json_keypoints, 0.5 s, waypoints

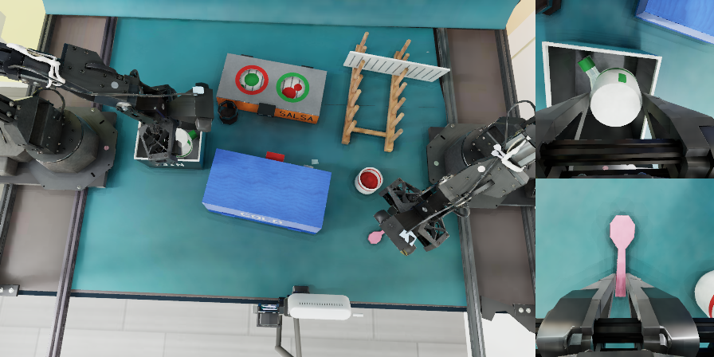R -146 -280 18, -16 20 -97, 78 62 0, 9. L 1 200 107, 2 -17 -99, -99 -12 0, 53. Camera -277 6 836, 27 0 -96, 4 -100 1
{"right": {"points": [-126.9, -304.8, 133.6, -157.6, -289.5, 17.7, -134.9, -271.5, 17.7]}, "left": {"points": [-1.1, 220.3, 225.6, -35.2, 195.2, 107.5, 37.4, 204.3, 107.3]}}

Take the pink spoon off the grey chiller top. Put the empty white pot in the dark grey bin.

{"right": {"points": [-127.3, -305.2, 132.7, -165.7, -296.2, 16.8, -127.9, -266.0, 16.7]}, "left": {"points": [-0.3, 220.3, 225.6, -40.7, 193.6, 107.9, 43.4, 204.2, 107.2]}}
